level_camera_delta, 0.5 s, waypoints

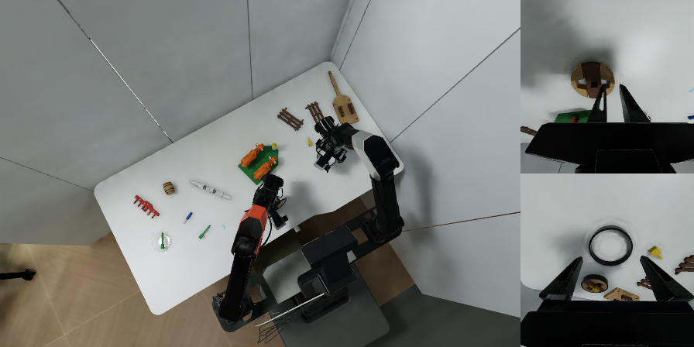R 280 1415 403, 0 100 0, -82 0 57, 94. L 18 1428 185, -1 100 -2, -82 -2 -57, 21. Camera 1462, 0 98 22, 100 0 0

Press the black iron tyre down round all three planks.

R500500500500500500501 L518493514502501499547
